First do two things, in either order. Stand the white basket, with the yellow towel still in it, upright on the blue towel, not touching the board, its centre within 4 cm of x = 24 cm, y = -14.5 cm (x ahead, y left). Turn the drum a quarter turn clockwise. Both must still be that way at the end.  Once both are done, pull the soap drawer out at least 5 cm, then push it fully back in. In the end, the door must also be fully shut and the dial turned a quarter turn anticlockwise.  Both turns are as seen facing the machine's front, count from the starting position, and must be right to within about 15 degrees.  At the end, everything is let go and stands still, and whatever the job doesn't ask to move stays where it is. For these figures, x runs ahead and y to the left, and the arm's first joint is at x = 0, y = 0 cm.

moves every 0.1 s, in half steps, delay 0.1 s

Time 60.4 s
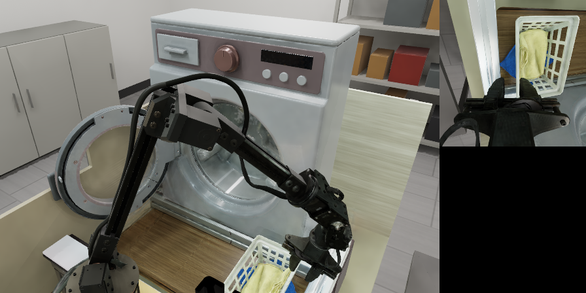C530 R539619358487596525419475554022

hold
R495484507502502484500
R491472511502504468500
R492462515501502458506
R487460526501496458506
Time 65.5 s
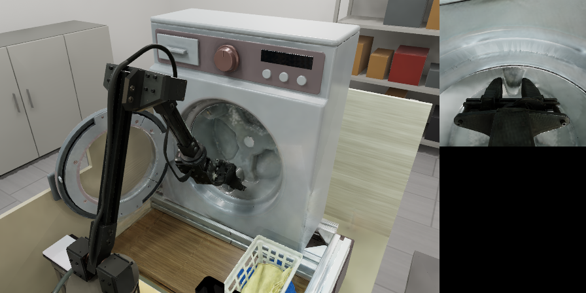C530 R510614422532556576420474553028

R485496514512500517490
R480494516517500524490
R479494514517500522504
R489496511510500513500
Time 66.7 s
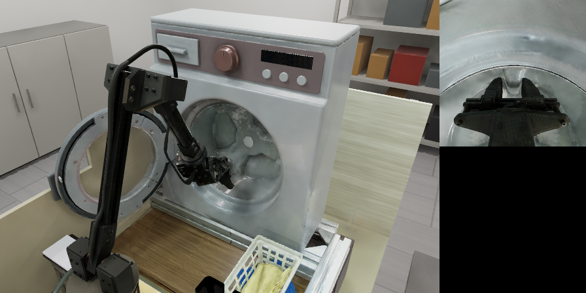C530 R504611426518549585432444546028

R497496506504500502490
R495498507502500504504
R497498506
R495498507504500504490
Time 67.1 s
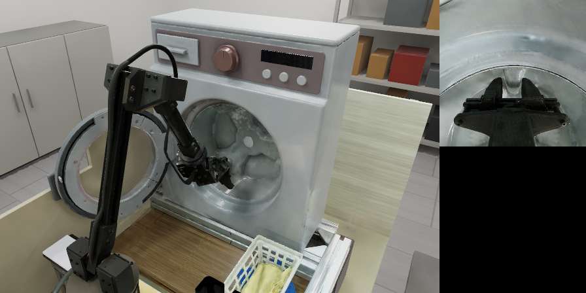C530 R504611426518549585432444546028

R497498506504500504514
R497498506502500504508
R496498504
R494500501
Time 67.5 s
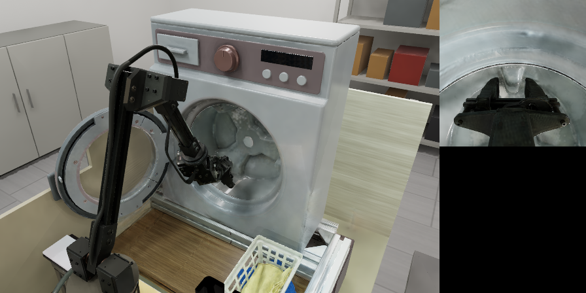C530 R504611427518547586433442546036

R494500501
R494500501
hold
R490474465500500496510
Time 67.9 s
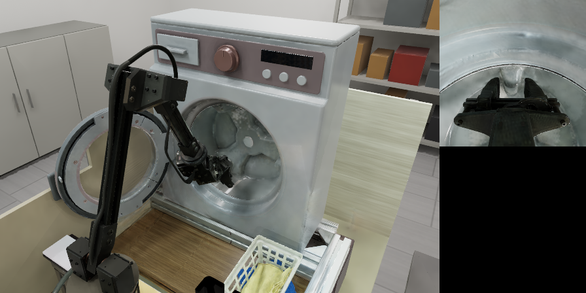C530 R504611427518547586433442546035

R484450429499504490510
R485430417502508484508
R487424421504510479500
R494422424505514475500
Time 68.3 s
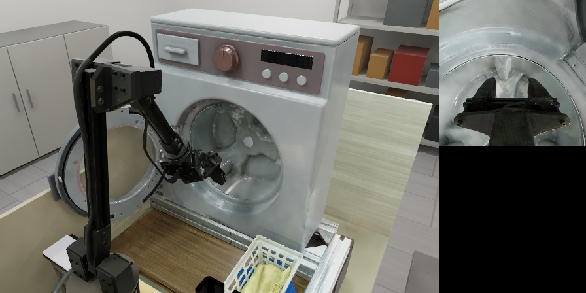C530 R499601417521544587429445545046

R494418428509514471500
R498414442513512470500
R500414448515512470500
R507410459517512470507
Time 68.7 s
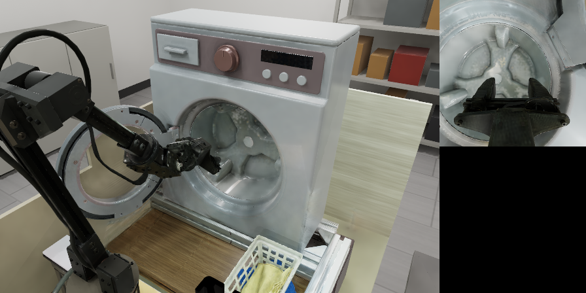C530 R497584405535532588423456546047

R510408467517512470507
R515404476517514470506
R517398486517514472500
R520394498513512474500
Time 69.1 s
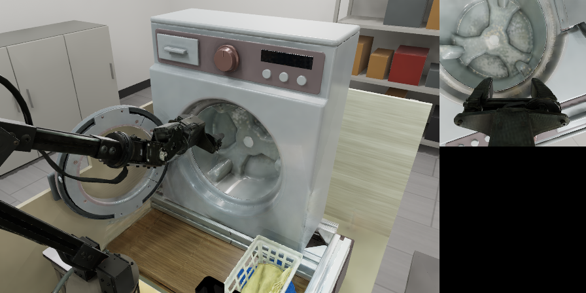C530 R498566399546515587419467549054

R519390508511510477500
R522392516510508479500
R519394522508504481500
R511440513503502492500
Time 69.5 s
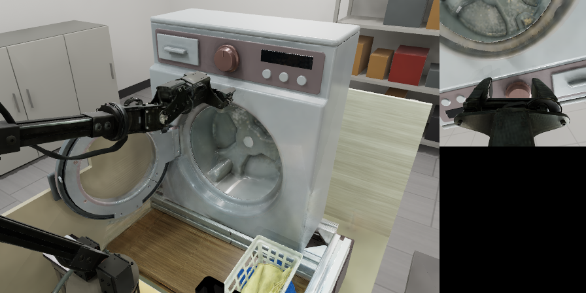C530 R503541401554497584418477552055

R504482504
R502504502
R502506500
R502506500
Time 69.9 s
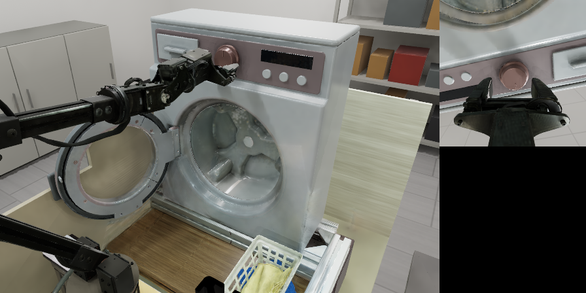C530 R504537401554495584417478552055

R502506500
hold
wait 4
R503500508
R506498513
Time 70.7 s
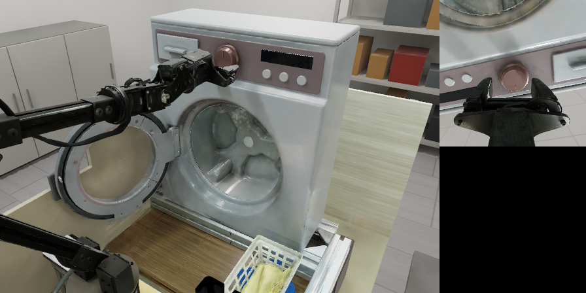C530 R504538402554496584418478552055

R508500515
R506496515
R502494516
R504494514
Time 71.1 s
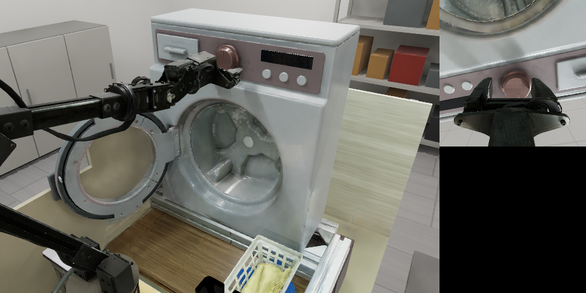C530 R506540404555499584418478553055

R503492512
R501492508504498498478
R501492506504498498478
R502494504504500500487
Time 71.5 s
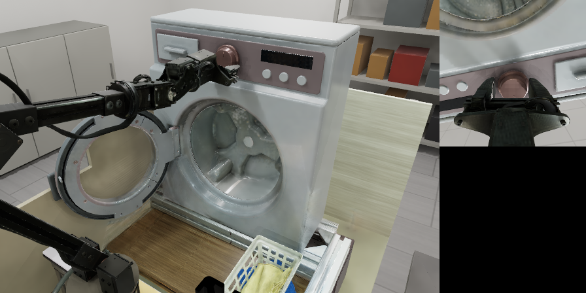C530 R505540405554498584417478552046

R502496504502500498490
R504496504502500498490
R504498504502500500490
R504498504477502460490
R503496506453504421490
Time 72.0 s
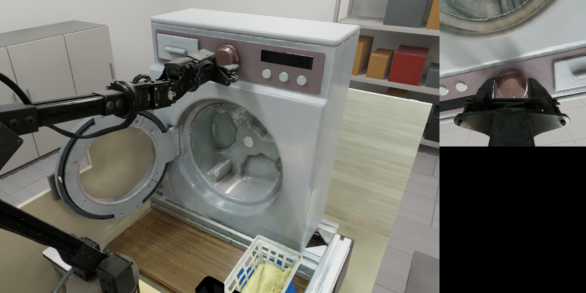C530 R505540405553498585416485553045

R502498504446504411490
R502496504446502413490
R503498506446502413490
R503498506443504408490
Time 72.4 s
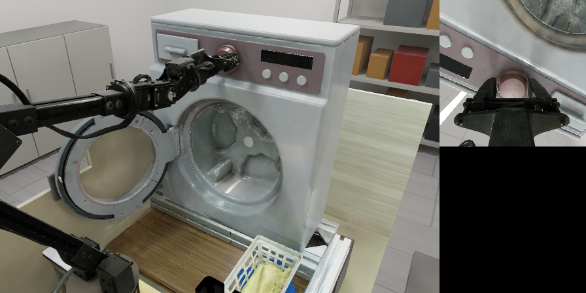C530 R505539405554498584431556546044

R503498506446502411490
R501500508451502419490
R501502508471502455490
R501502508495500492490
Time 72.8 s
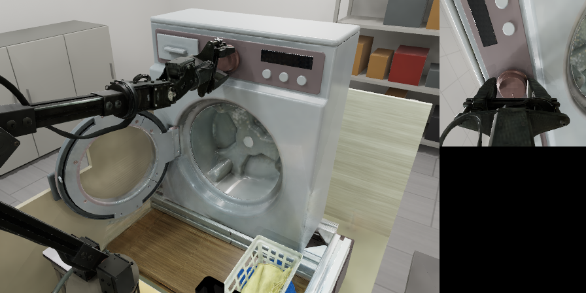C530 R505538405555497583482597515043

R501502508
R501504510
R499500510
R499500510
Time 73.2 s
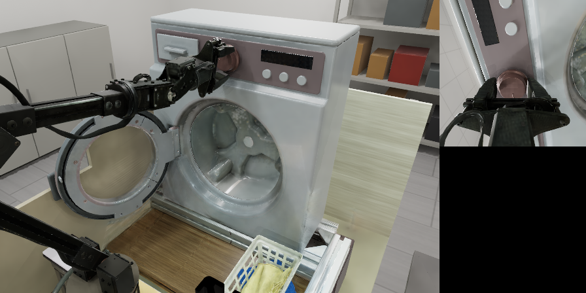C530 R505538405555497583483598514043

R501504508
R501502508
R501504510
R499502510500498500514
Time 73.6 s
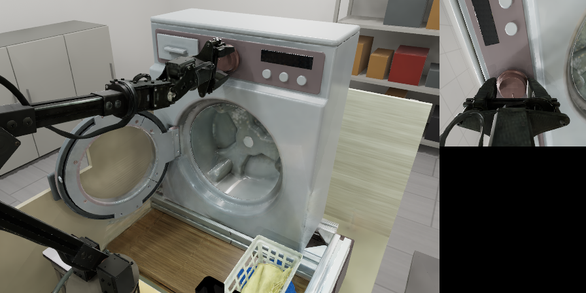C530 R505538405555497583483598514043

R499502510500498500507
R501502508
R501506508
R501508508
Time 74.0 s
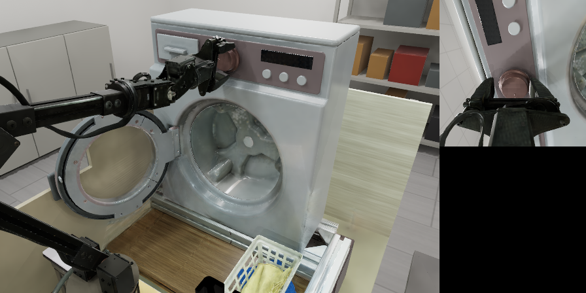C530 R505537405555496583484598515050

R501506510
R501504510
R477504496502496500500
R452504487504492496500
R432498502507486489490
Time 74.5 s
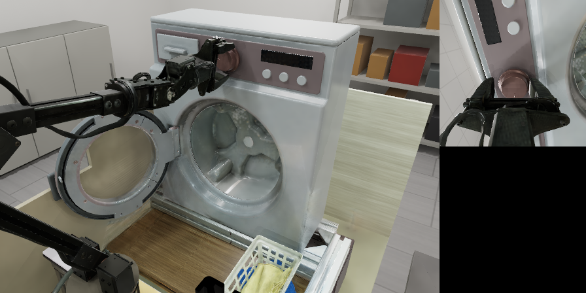C530 R504538405555497584484598514050

R425494516509484487490
R447494516507486491495
R448494522503490492491
R445494530503494488492
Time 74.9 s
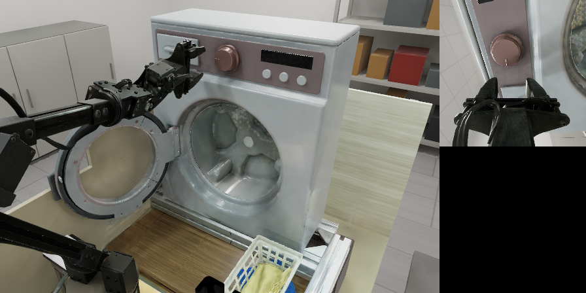C530 R492538408547491588490598515039

R451496528503490492495
R461498531497498492493
R462496538493508489494
R463496548489512491500
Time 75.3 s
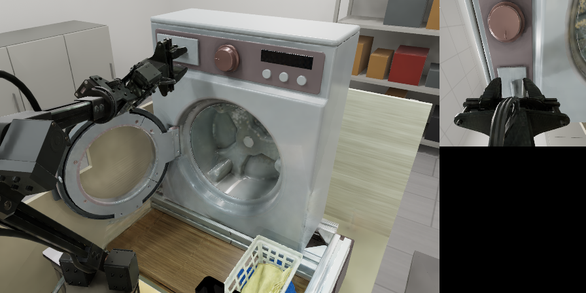C530 R484539413545490589497599513029

R477500547485516494500
R496498539491510495500
R508498533
R514498521
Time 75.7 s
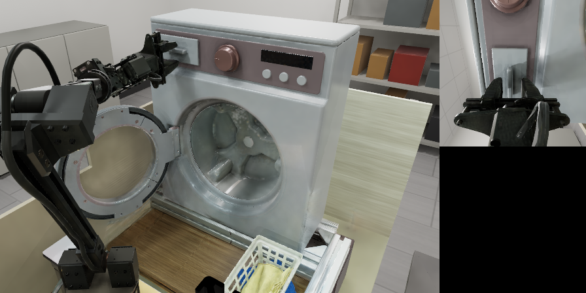C530 R480539422551494586502600505027

R511496513
R511496505502502502473
R511496505502502500473
R516494502502506498487
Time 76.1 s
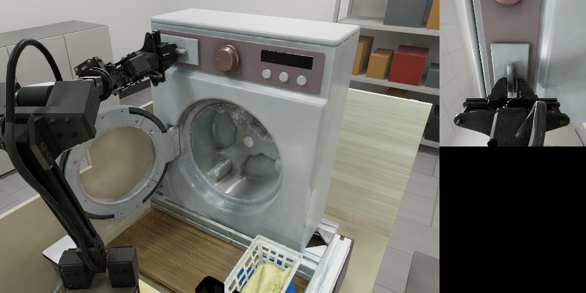C530 R479538423549493587502600506011

R512502501500504502494
R512502501500504502494
R512502501500504500494
R500504484
R488504467
R481500458
R483498456
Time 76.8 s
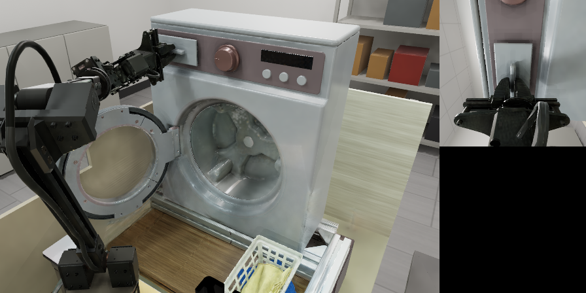C530 R478538421549493587503600506007

R486500463
R489500471
R493500475
R495498476
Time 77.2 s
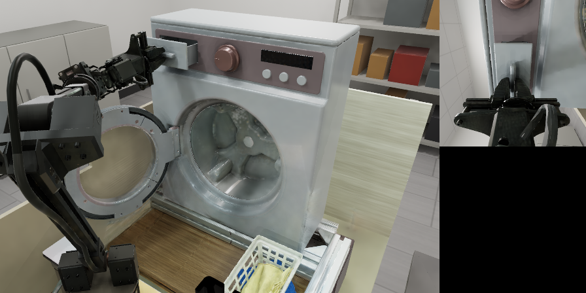C530 R474538416549493587503600506007

R498498478
R496498480
R498498480
R498498480
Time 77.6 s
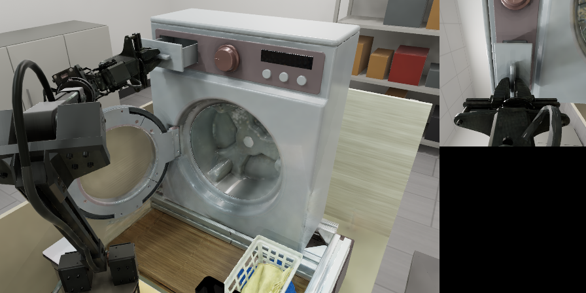C530 R472538413549493587503600506007

R500498486
R503498490
R505500491
R505498491
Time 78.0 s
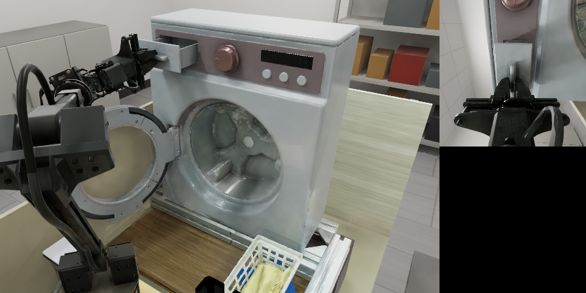C530 R472538412549493587503600506007

R505500491
R505500491
R505500493
R504500498
R502500498
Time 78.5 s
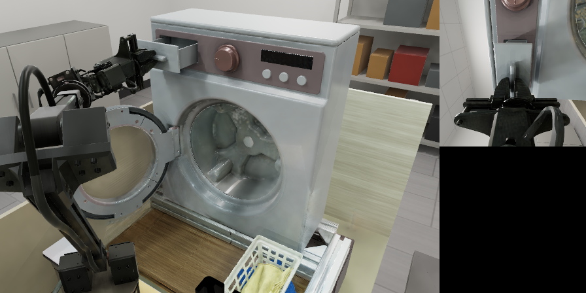C530 R471538411549493587503600506007

hold
R516498520
R529500539
R535500542
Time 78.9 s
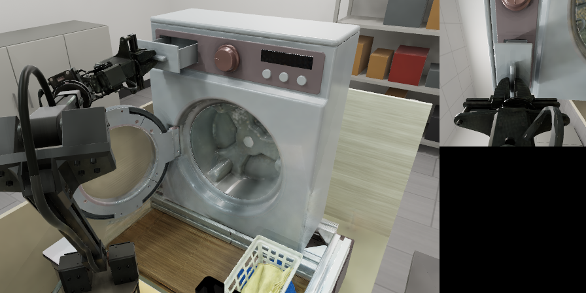C530 R472538412549492587503600507007

R534506538
R525504529
R523504524
R521504522
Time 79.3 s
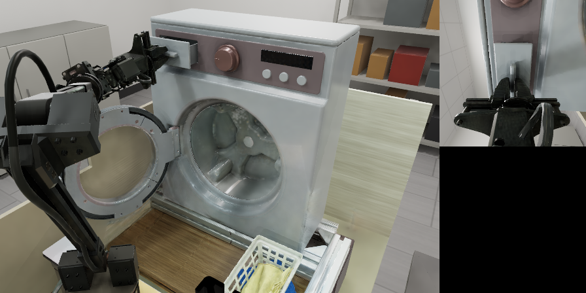C530 R476538418549492587503600507007

R521504522
R518506520
R516506518
R518506518
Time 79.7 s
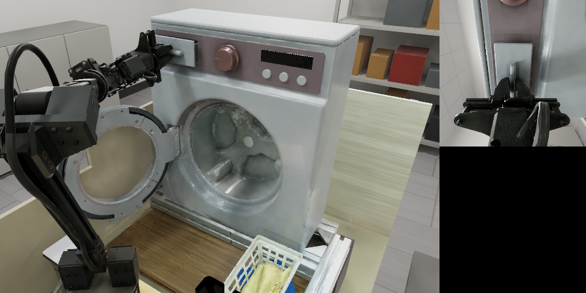C530 R478538421549492587503600507007

R518506520
R516506514
R511504509
R509504507
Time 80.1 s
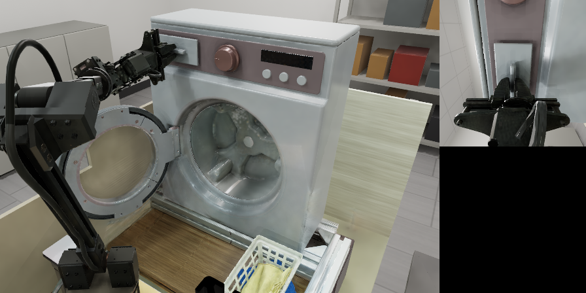C530 R479538423549492587503600507007

R509504507
R509504507
R509504507
R507504505
R506502503
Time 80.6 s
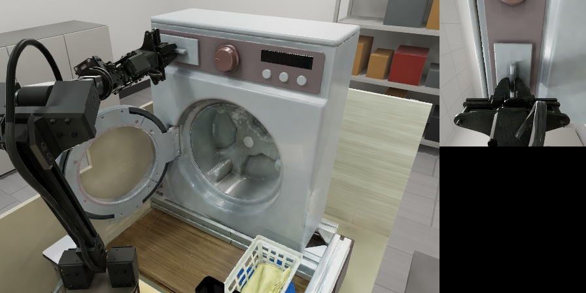C530 R479538424549493587503600507007

R504502502
R506502501498502502514
R506502503498502500512
R506502503500502500509
R506508501
R504508504
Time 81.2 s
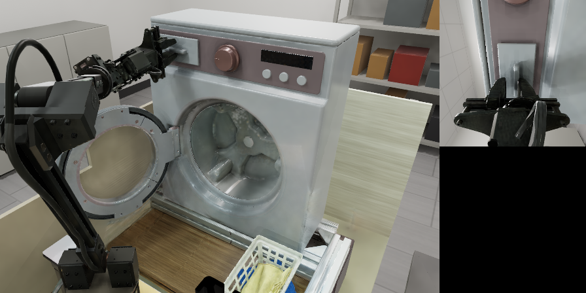C530 R479536423549491587503600508017

R504508504
R481508488494504505500
R453508473493506507500
R445502474496500504500
R420502485493496513495
R418510489488504519495
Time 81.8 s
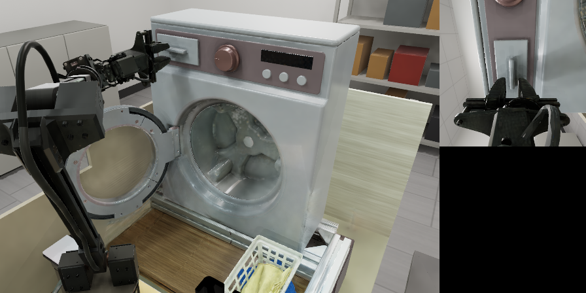C530 R475539420557499582497600503017

R423508495490498515500
R421514497488498517500
R422526491482506522500
R433518495488500515500
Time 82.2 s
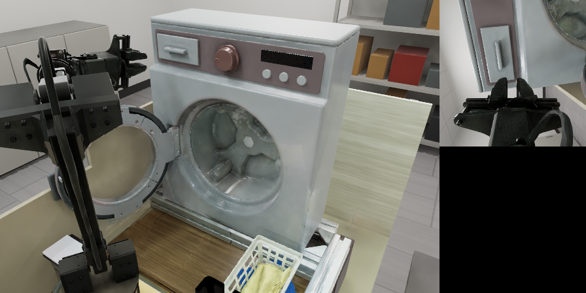C530 R464542417562515577482598495014

R437526493488500517494
R436540485483508524494
R449526492487502513500
R453532493488502515495
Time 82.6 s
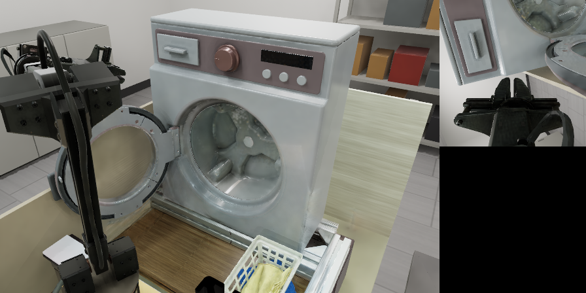C530 R454549415564532570468594486006

R454546485485508526495
R452560485481508528500
R462562486481508526500
R485550475484510522500
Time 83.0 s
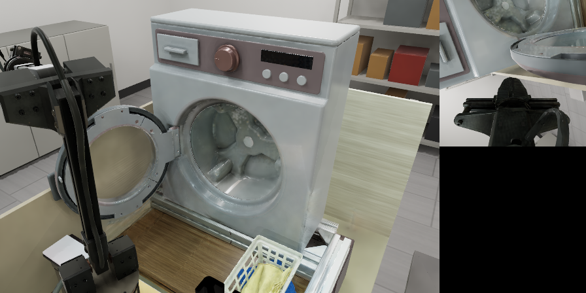C530 R448559413562551560450584480000

R502538464488512519500
R523520453495512513500
R538504443500510504500
R536498446502508502500
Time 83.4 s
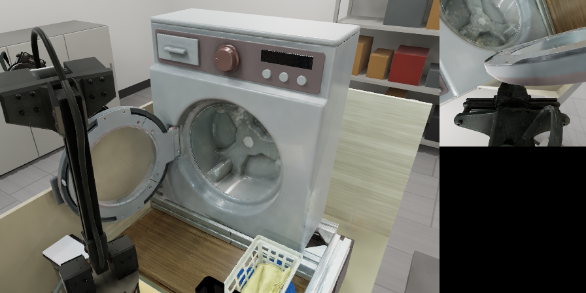C530 R449566407560561551439577479000

R541498453502510504500
R551496454502514504500
R552496458502514502500
R559498465507514505500
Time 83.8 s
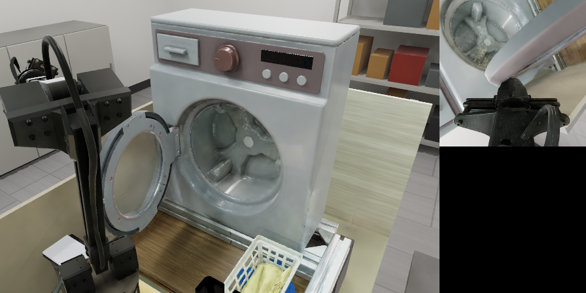C530 R459566398563562547437576486000

R563498471511514507500
R562498475511514507500
R561498487513514509500
R566498495515514510500
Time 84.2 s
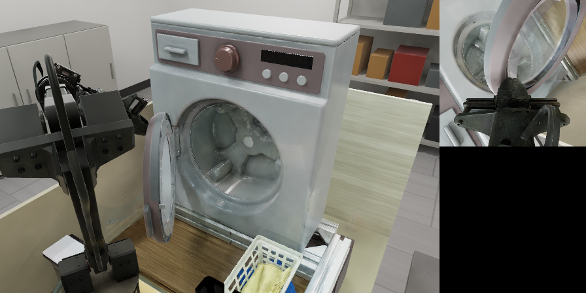C530 R472566393566562542432573498000

R562498495515512508500
R563498501515514508500
R566498511517512508500
R563498509515514508500
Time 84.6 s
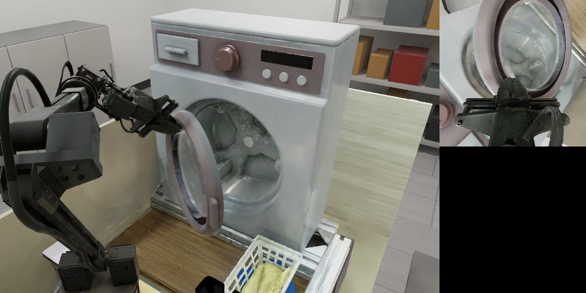C530 R485566394566562543428568513000

R558498516515514508500
R551500528515512508500
R544498531511510507500
R536498532509506505500
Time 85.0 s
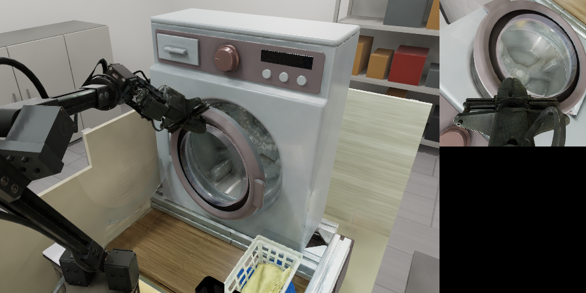C530 R497567396567562541426562526000

R521498528506500501500
R511496523
R484480498504496500530
R465464478504496500530
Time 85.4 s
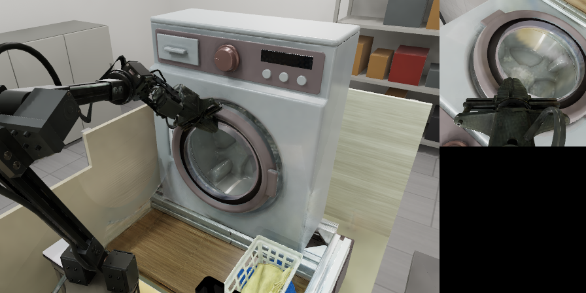C530 R501569399566564539425559530004

R468466481504494498522
R466432484506492497531
R459404478502494498527
R467424492508492497515
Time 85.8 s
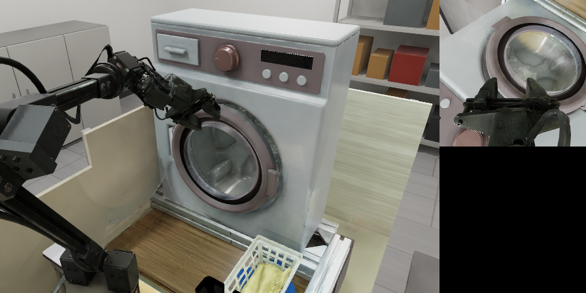C530 R498559394568563537427560532048

R480472504506492499500
R488496503500494500500
R488498503500494500500
R488498503500494500500
R489498505500492500500
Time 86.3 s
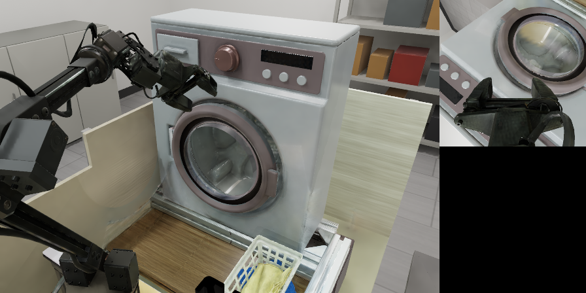C530 R495551393568561541427559534056

R492500503
R496500502
hold
hold
